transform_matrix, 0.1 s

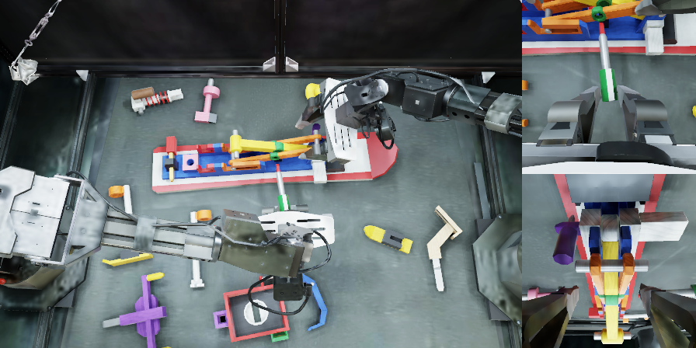R 218 -46 99, -4 52 -85, -100 -7 0, 54. L 84 -14 86, 50 2 -87, 7 -100 2, 19. Camera -127 -7 849, 35 5 -94, 3 -100 -4
right matrix: 0.059 -0.997 -0.041 0.218 -0.849 -0.071 0.524 -0.046 -0.526 0.004 -0.851 0.099; gripper: 0.054
left matrix: 0.866 0.070 0.495 0.084 0.070 -0.997 0.019 -0.014 0.496 0.018 -0.868 0.086; gripper: 0.019

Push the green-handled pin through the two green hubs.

right matrix: 0.065 -0.997 -0.049 0.215 -0.851 -0.081 0.520 -0.040 -0.522 0.008 -0.853 0.088
left matrix: 0.866 0.070 0.495 0.084 0.070 -0.997 0.019 -0.014 0.495 0.018 -0.868 0.086; gripper: 0.000
